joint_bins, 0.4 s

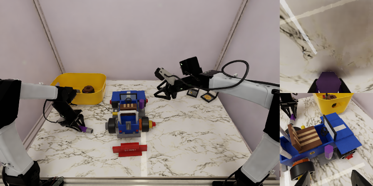R joints 29 98 79 -22 -34 -26, 365 -94 211, 28 79 -54, 94 -33 0, 56. L joints -7 104 61 -51 21 -80, 282 312 18, -9 -34 -94, 97 -26 0, 29. Camera -161 -1 647, 76 0 -65, 0 -100 1

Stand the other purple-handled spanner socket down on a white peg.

128 128 128 128 128 128 151 136 105 132 121 134 160 0
